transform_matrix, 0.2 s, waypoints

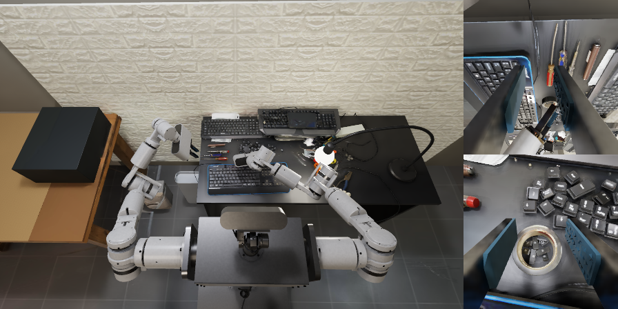R 590 -10 46, 64 13 -76, 20 -98 0, 43. L 539 253 138, 7 -38 -92, 100 -1 8, 26. Camera -113 38 1283, 49 2 -87, 1 -100 -2
right matrix: 0.742 0.197 0.641 0.590 0.148 -0.980 0.129 -0.010 0.654 -0.001 -0.756 0.046; gripper: 0.043
left matrix: 0.036 0.997 0.066 0.539 0.926 -0.008 -0.379 0.253 -0.377 0.075 -0.923 0.138; gripper: 0.026

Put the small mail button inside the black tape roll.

right matrix: 0.723 0.102 0.683 0.609 0.078 -0.995 0.066 -0.055 0.686 0.006 -0.727 0.053; gripper: 0.046
left matrix: 0.034 0.997 0.069 0.540 0.927 -0.005 -0.375 0.254 -0.374 0.077 -0.924 0.137; gripper: 0.025
